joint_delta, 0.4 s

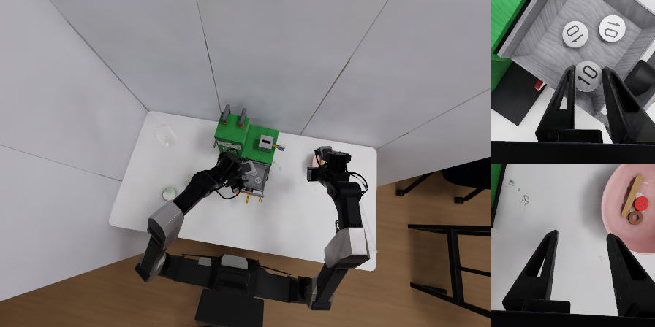R joints 9 126 -128 60 1 -2, 475 -257 177, 48 9 -87, 19 -98 0, 42. L joints -33 130 -123 49 -14 22, 404 15 152, 29 -50 -82, -86 -51 0, 27. Camera 235 -16 952, 27 4 -96, 16 -99 0

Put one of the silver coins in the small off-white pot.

R500500500500500500501 L505506448554513484488
